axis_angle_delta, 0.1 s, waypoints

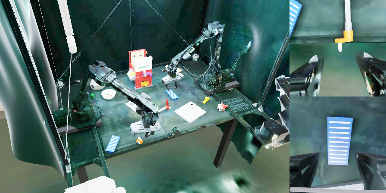R 11 -147 60, -1 1 -100, 9 -100 -1, 54. L -332 217 82, 22 21 -95, -1 -98 -21, 54. Camera -1021 484 936, 73 -30 -62, -38 -93 0

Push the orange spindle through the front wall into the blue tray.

right position: 0.0 -0.1 -1.0; rotation: -0.95 -0.27 0.17 1.2; gripper: 5.5
left position: 0.0 -0.1 0.0; rotation: -0.92 0.38 0.06 0.8; gripper: 5.5
